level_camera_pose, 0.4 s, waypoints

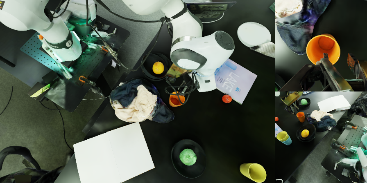R 216 703 231, -9 99 -12, 55 15 82, 40. Camera 835, 0 95 30, 100 0 0
R554676308491599488555515582040

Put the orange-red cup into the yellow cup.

R556690308491599488555515582040
